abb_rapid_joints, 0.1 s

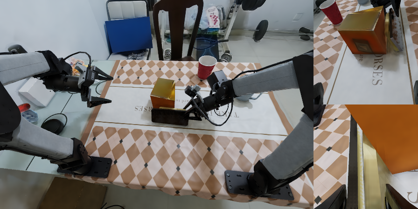R joints 22 103 48 -22 -60 -45, 233 -63 54, -21 85 -49, 90 -2 -43, 41. L joints 20 84 56 -71 65 117, 252 239 170, 24 -88 -42, -96 -14 -26, 97. Camera -79 -3 552, 58 10 -81, 11 -99 -5
T_ROB_R: MoveAbsJ [21.6,102.9,48.4,-22.0,-60.1,-45.3], vmax, fine, tool0;
T_ROB_R: g_MoveTo 40.9;
T_ROB_L: MoveAbsJ [20.0,83.9,55.6,-70.9,64.9,116.6], vmax, fine, tool0;
T_ROB_L: g_MoveTo 97.2;

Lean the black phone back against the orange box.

T_ROB_R: MoveAbsJ [14.5,101.8,54.2,-41.1,-60.7,-60.4], vmax, fine, tool0;
T_ROB_R: g_MoveTo 42.1;
T_ROB_L: g_MoveTo 98.2;
